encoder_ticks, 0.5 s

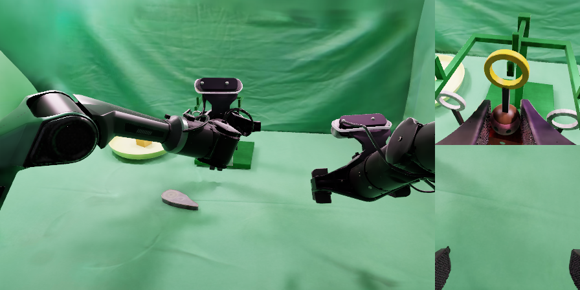R joints 8 70 -32 23 13 -27, 312 -229 128, 67 19 -72, 27 -96 0, 99. L joints -47 126 -94 -90 -55 66, 497 21 153, 93 19 -32, 19 -98 -3, 25. Camera -273 -99 511, 87 14 -47, 16 -99 0
2140,2846,1679,2312,2191,1737,99,1516,3487,980,1022,1424,2797,25

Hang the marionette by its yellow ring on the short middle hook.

2140,2846,1679,2312,2191,1737,100,1516,3492,977,1017,1423,2801,14
